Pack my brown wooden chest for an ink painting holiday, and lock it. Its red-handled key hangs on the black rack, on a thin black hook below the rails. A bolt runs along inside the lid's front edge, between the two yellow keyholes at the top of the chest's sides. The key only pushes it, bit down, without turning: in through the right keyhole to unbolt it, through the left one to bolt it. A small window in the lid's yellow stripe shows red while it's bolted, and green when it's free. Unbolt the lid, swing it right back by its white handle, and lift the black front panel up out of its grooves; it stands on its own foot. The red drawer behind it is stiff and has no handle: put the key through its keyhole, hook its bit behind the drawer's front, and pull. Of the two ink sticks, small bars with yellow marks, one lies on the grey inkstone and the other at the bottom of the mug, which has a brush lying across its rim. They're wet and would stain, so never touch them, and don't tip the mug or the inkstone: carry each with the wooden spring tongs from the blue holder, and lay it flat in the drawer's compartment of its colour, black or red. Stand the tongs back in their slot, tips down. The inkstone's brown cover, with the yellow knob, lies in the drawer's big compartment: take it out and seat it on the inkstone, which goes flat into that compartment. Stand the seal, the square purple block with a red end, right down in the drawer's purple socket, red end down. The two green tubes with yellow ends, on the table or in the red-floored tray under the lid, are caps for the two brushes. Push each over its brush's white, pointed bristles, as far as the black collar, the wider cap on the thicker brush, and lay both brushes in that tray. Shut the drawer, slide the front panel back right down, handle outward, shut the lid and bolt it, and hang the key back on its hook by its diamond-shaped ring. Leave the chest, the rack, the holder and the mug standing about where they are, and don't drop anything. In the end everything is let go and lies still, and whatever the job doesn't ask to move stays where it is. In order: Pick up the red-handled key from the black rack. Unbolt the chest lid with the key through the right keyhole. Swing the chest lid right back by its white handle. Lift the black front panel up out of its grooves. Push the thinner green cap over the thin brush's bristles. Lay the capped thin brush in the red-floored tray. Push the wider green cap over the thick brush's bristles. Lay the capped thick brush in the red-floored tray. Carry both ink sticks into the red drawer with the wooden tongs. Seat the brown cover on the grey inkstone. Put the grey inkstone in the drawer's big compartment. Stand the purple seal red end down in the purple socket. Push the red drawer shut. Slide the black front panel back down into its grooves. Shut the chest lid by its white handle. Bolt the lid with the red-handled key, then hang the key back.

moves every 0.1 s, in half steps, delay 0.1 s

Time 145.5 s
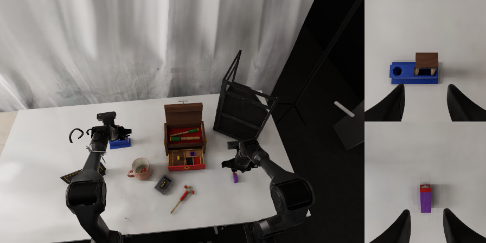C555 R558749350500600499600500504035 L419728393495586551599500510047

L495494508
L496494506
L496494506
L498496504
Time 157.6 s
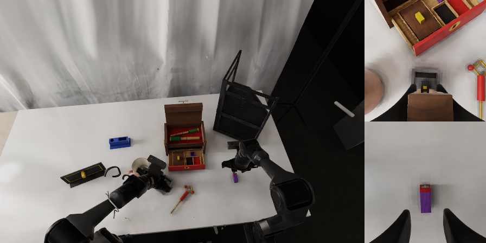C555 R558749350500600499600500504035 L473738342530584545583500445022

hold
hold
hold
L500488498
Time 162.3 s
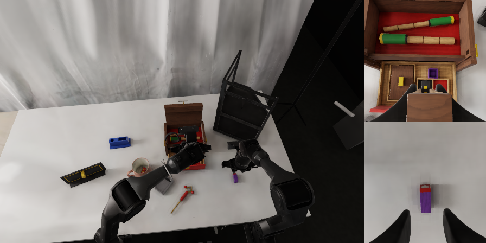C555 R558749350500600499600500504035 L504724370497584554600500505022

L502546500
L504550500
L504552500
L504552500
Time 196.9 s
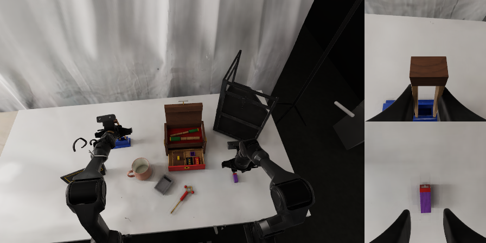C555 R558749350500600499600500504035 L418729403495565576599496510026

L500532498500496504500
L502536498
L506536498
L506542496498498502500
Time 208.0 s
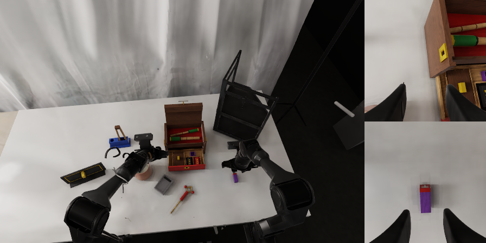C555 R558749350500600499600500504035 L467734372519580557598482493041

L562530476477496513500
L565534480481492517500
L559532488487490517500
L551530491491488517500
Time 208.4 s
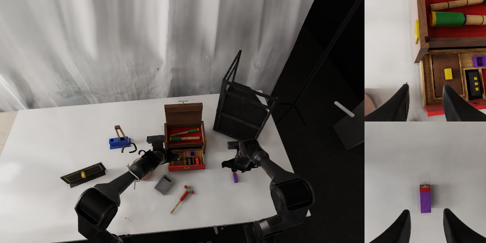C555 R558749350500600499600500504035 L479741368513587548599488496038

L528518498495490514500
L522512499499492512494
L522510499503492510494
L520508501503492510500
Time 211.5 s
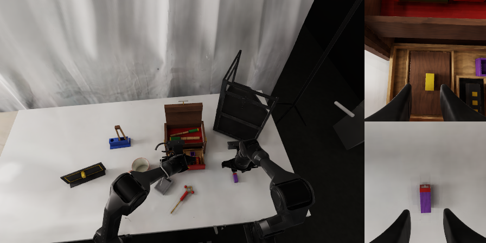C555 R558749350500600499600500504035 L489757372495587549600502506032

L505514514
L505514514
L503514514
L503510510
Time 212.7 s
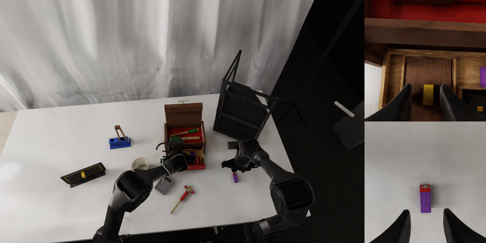C555 R558749350500600499600500504035 L490760375496587550600500507032

L500500500500500502467
L500500500500500502482
L500500500500500502491
L498500498500500502491
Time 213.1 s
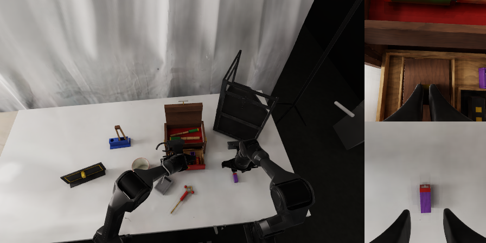C555 R558749350500600499600500504035 L490760375497587550600500507009

L500500498500500500491
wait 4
L500494498
L498486498
L500468498
L500452496
L502432494
L502420494
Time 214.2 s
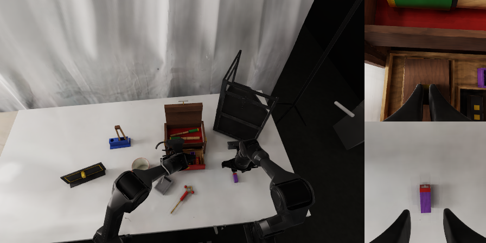C555 R558749350500600499600500504035 L490756375496587550600501508009

L493424480500508500491
L484430467498516502491
L471452446494528504491
L458474429492534505491
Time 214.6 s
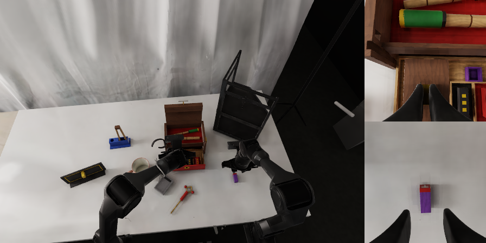C555 R558749350500600499600500504035 L488744371499587550600501500009

L464490440494530506491
L466494442496530504491
L464494438498532502491
L468494442498530500491
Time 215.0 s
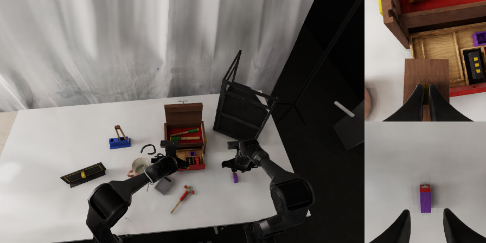C555 R558749350500600499600500504035 L481744360503589546598506483009

L466498440500532500491
L462502435500532500491
L466502440502530500491
L466512442502532500491
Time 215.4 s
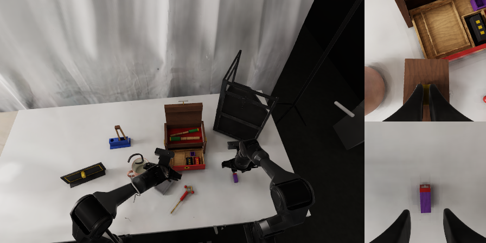C555 R558749350500600499600500504035 L474744349509590544594507466009

L469518446504532498491
L473520452504530498491
L490526473504524498491
L505528492504518496491
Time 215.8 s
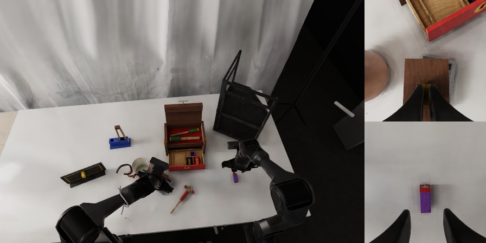C555 R558749350500600499600500504035 L469748341514589542587509451009

L512526503504514496491
L510526505502512498491
L506526504500510500491
L506524502500510500491
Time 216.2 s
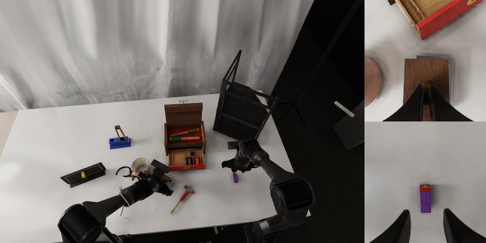C555 R558749350500600499600500504035 L471751342519589543584508447009

L504522502500508500491
L504522500502508500491
L504522502502508500491
L504516500
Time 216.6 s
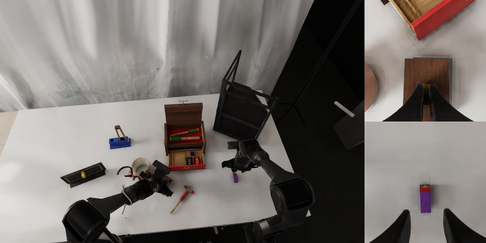C555 R558749350500600499600500504035 L472754342520588543581510443009

L502510498
L500506498
L500506498
L498506498
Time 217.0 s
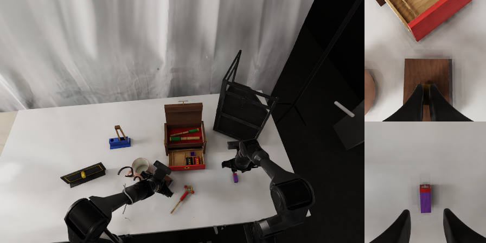C555 R558749350500600499600500504035 L472755343520588543581510442009

L498506498
L498504498
hold
hold
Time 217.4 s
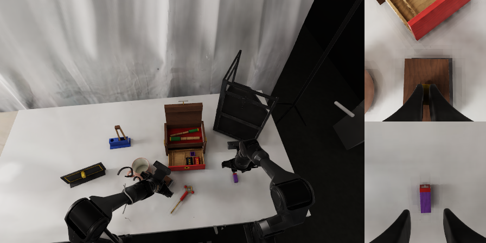C555 R558749350500600499600500504035 L472755342521588543581509442009

hold
L506508498498500500491
L510514497496500500491
L510514499
L506508500
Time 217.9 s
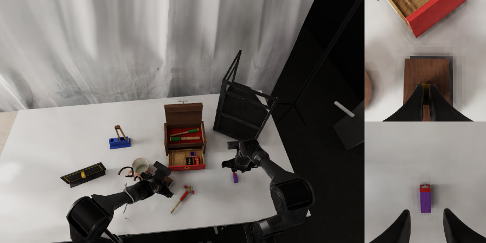C555 R558749350500600499600500504035 L472758342520589541581508442009

L506504502500502498491
L506504502
L506502500
hold
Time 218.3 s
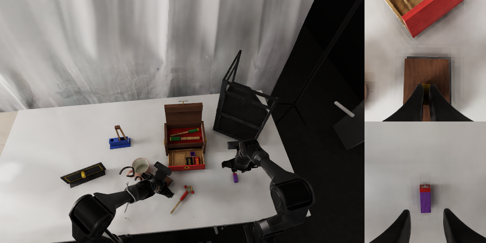C555 R558749350500600499600500504035 L473758342521589541581507442009

L504500500
L508500499498502500491
L510500501
L512500501
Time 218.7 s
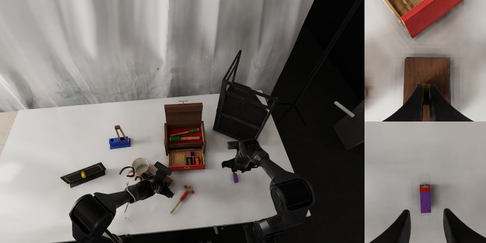C555 R558749350500600499600500504035 L473759342522589540581506442009

L508502503500500498491
L504502504502500494491
L502504502503500492491
L502504500503500492491
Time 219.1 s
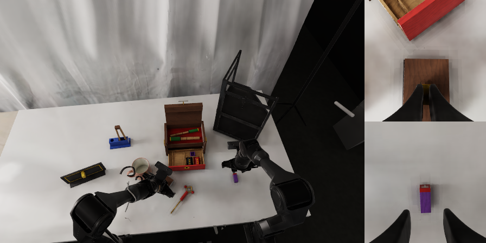C555 R558749350500600499600500504035 L474759342524588541581505442009

L500504500503500490491
L500502500503500490491
L498504500500500494491
L498504500
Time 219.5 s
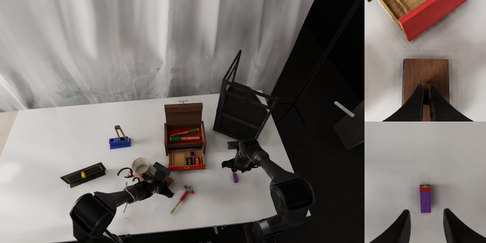C555 R558749350500600499600500504035 L474759342528587541581502442009

hold
hold
hold
hold
hold
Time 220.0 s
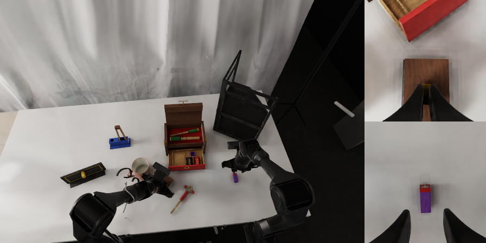C555 R558749350500600499600500504035 L474759342529586541581501442009

hold
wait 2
L500502498500500500540
L498502498500500500540
L500500500500500500540
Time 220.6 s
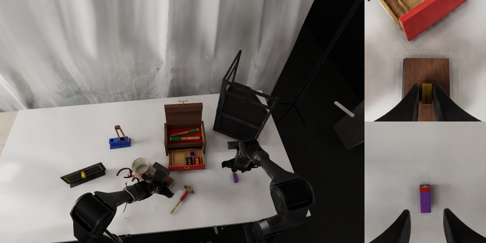C555 R558749350500600499600500504035 L474760342528587541581501442038

L502496502502500498535
L504494502502500498521
L504496502502500498508
L502496502
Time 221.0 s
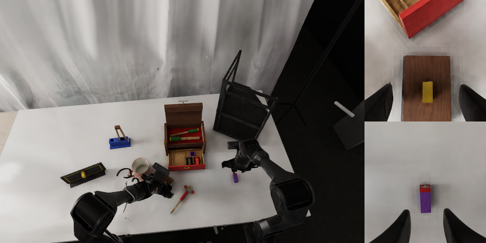C555 R558749350500600499600500504035 L474760342528587541581501442072

L502496502
L502496502
L502504498
L502508496500500498500
L500512494
L499518492498500500500
L495524490
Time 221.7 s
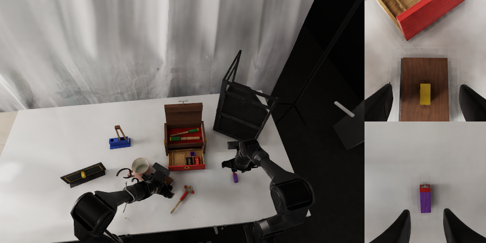C555 R558749350500600499600500504035 L474761342530586540581499441072

L495524490
L494518494
L496510496
L498506496
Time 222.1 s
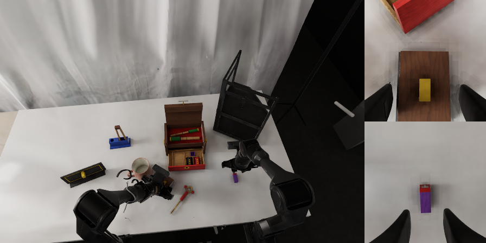C555 R558749350500600499600500504035 L474763341530587540581499441072

L498506496
L498506496
L500506496
L500506496
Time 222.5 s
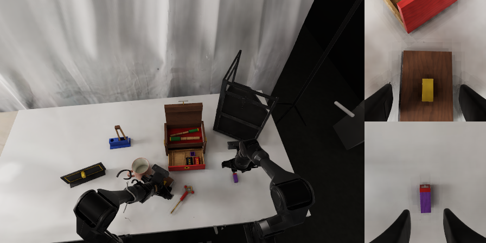C555 R558749350500600499600500504035 L473763341529587540581500442072

L500504496
hold
hold
L500500500498500500460
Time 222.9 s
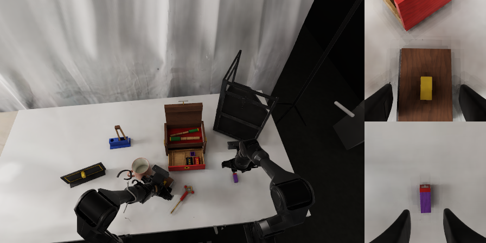C555 R558749350500600499600500504035 L473764341529587540581500442072

L500500500498500500460
L500500500500500500460
L500500500500500500460
L500500500500500500460
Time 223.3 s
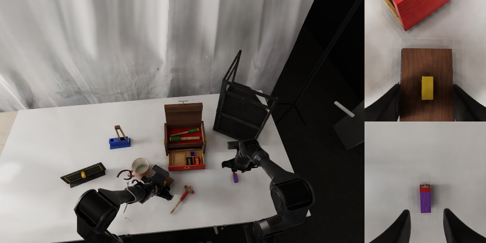C555 R558749350500600499600500504035 L473764341529587540581500441054

L500500500500500500460
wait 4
L504480498
L508460495
L506432496502498502490
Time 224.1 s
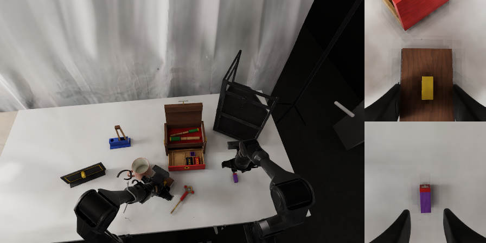C555 R558749350500600499600500504035 L473763339528588538580500440054

L509408509506496500490
L515380523506490498490
L520366529502488498490
L529388548498476498490
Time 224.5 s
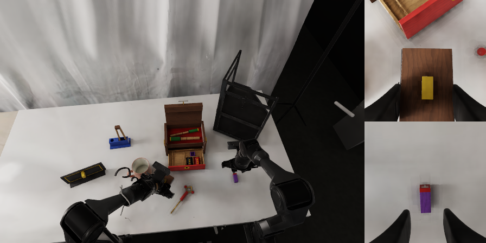C555 R558749350500600499600500504035 L475748341525588540582502443054

L538418561492464497490
L531452550494468496490
L528474558496464500490
L530484568498460502490
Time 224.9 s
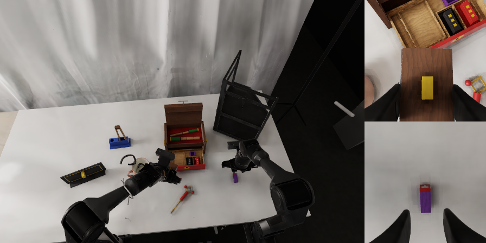C555 R558749350500600499600500504035 L480740349519590539591499459054

L524484556502468500490
L526484562506466498490
L528488568508462499490
L533494580510452499490
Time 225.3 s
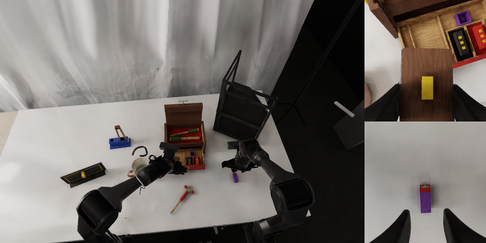C555 R558749350500600499600500504035 L485741359509591541597500478054

L535496584512450499490
L526516568512460499490
L517528549510472501490
L508528531508484501490
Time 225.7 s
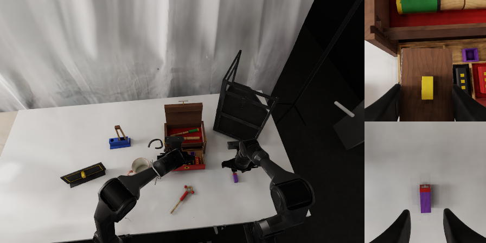C555 R558749350500600499600500504035 L489746369498589545600502500054

L505522522504492502490
L507514518502498504490
L507514516500500504490
L505504514
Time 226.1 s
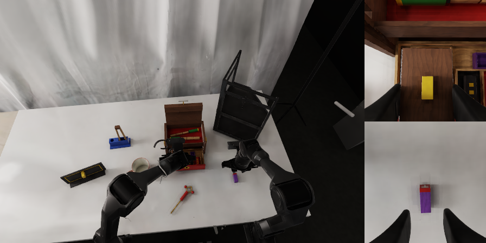C555 R558749350500600499600500504035 L489753370494590543600505504054

L503498512502500502490
L503494512502500502490
L503496512502500504490
L501498512
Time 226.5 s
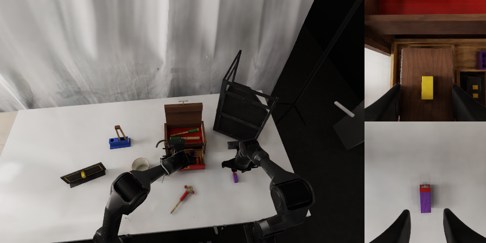C555 R558749350500600499600500504035 L490756370493590542600507503054

L501500510502500504490
L501498510
L501490510
L501484512
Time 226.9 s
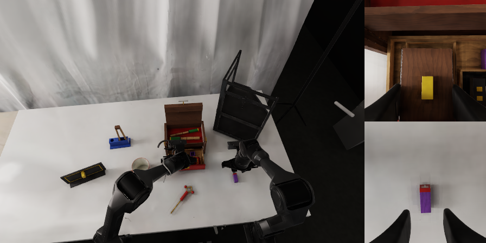C555 R558749350500600499600500504035 L489759370491591541600508503054

L501480512
L501480512
L501480512
L501480512
L501482510
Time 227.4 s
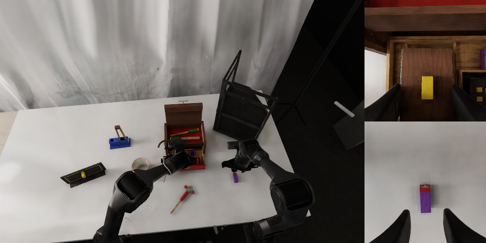C555 R558749350500600499600500504036 L490758371491590542600508503054

L500488506
L500490504
L500492502
L500494502
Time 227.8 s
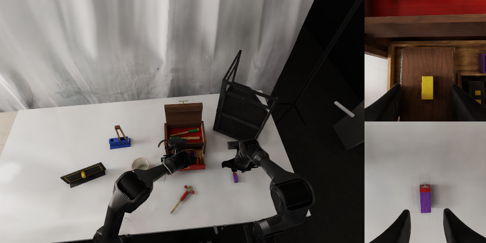C555 R558749350500600499600500504036 L490757372490590542600509503054

L500494500
L500496500
hold
hold
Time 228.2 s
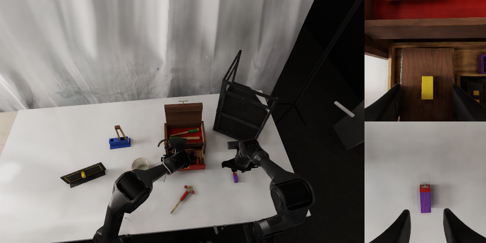C555 R558749350500600499600500504036 L490756372491590543600509503054

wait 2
L500506500
L502510502
L500516502
L500520502
L500520502
L502520500
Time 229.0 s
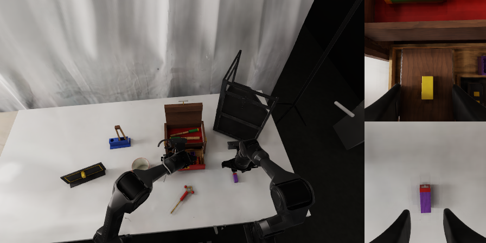C555 R558749350500600499600500504036 L490757372491590543600509503054

L504518502
L506516504
L509514509
L511512511
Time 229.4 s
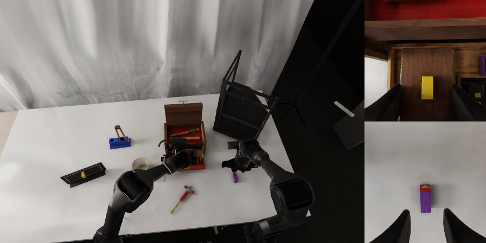C555 R558749350500600499600500504036 L490757373490590543600509503054

L507512508500498496490
L502516502502498494490
L500520500505498490490
L498520500507498490490
